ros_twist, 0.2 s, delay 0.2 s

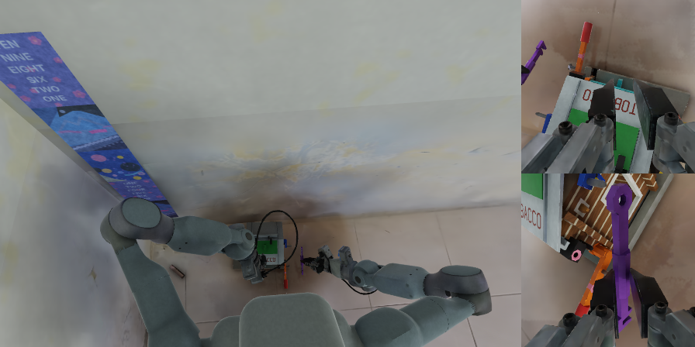R 303 -155 123, 33 67 -67, 50 -72 -47, 12. L 257 30 254, -14 -21 -97, -19 96 -18, 15. Camera 64 36 1572, 41 -3 -91, -8 -100 -1

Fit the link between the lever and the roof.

right_twist: {linear: {x: 0.015, y: 0.066, z: -0.020}, angular: {x: 0.05, y: 0.11, z: -0.03}}
right_gripper: {position: 0.000}
left_twist: {linear: {x: 0.000, y: 0.000, z: 0.000}, angular: {x: 0.00, y: 0.00, z: 0.00}}
left_gripper: {position: 0.015}
